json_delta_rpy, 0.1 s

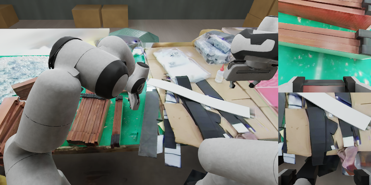R 320 -470 366, -3 2 -100, 1 -100 -2, 78. L 508 28 95, 0 25 -97, 99 14 3, 52. Camera -218 24 800, 76 -5 -65, -6 -100 1

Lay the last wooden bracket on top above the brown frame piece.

{"left": {"position": {"x": 27.5, "y": 5.8, "z": 1.2}, "rotation": {"roll": 0.6, "pitch": 0.6, "yaw": -0.3}, "grip": 0.52}}
